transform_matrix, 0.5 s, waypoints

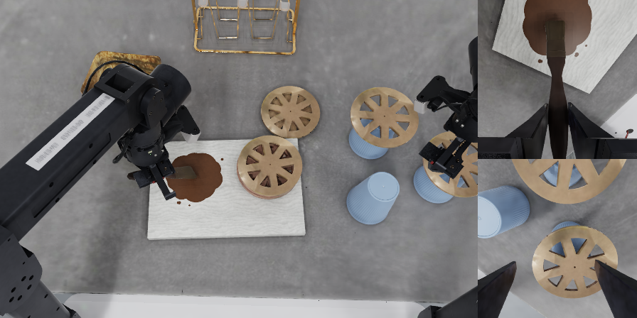R 309 -337 165, -2 -1 -100, 74 -67 -1, 81. L 269 171 133, -8 11 -99, -86 -51 1, 20. Camera 3 2 856, 38 2 -93, 2 -100 -1
right matrix: 0.667 0.745 -0.024 0.309 0.745 -0.667 -0.008 -0.337 -0.022 -0.012 -1.000 0.165; gripper: 0.081
left matrix: 0.503 -0.861 -0.075 0.269 -0.855 -0.508 0.107 0.171 -0.130 0.010 -0.991 0.133; gripper: 0.020

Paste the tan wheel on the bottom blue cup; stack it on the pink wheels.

right matrix: 0.700 0.714 -0.022 0.305 0.714 -0.700 -0.005 -0.365 -0.019 -0.012 -1.000 0.163
left matrix: 0.509 -0.857 -0.085 0.269 -0.848 -0.516 0.124 0.168 -0.150 0.009 -0.989 0.122; gripper: 0.000
